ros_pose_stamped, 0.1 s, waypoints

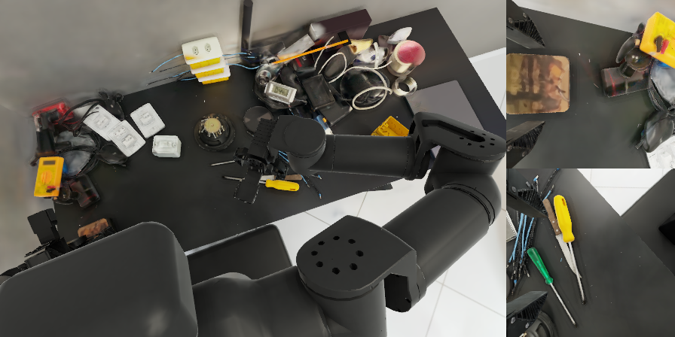R 286 -220 110, 0 0 -100, 64 76 0, 105. L 256 311 50, 34 3 -94, 11 -99 0, 105. Camera 105 -143 887, 24 -8 -97, -31 -95 0
right_pose: {position: {x: 0.2861, y: -0.2201, z: 0.1100}, orientation: {x: 0.343, y: 0.939, z: 0.001, w: 0.002}}
right_gripper: {position: 0.1052}
left_pose: {position: {x: 0.2561, y: 0.3107, z: 0.0499}, orientation: {x: -0.983, y: -0.053, z: -0.173, w: 0.008}}
left_gripper: {position: 0.1050}

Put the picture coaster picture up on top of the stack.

right_pose: {position: {x: 0.2861, y: -0.2202, z: 0.1095}, orientation: {x: 0.342, y: 0.940, z: 0.003, w: 0.001}}
right_gripper: {position: 0.1044}
left_pose: {position: {x: 0.2689, y: 0.2855, z: 0.0999}, orientation: {x: -0.955, y: -0.046, z: -0.292, w: 0.013}}
left_gripper: {position: 0.1052}
